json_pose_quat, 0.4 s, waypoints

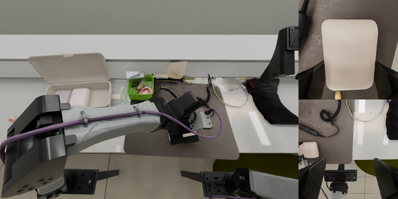R 276 -359 311, 48 -1 -88, 0 -100 1, 87. L 189 -129 39, -2 -55 -83, -100 -4 5, 79. Camera 55 -5 558, 49 2 -87, 2 -100 -1
{"right": {"position": [0.276, -0.359, 0.311], "rotation": [0.007, 0.969, 0.003, 0.248], "gripper": 0.087}, "left": {"position": [0.189, -0.129, 0.039], "rotation": [0.218, 0.695, -0.658, 0.190], "gripper": 0.079}}

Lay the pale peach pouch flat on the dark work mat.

{"left": {"position": [0.184, -0.125, 0.029], "rotation": [0.226, 0.689, -0.663, 0.185], "gripper": 0.050}}
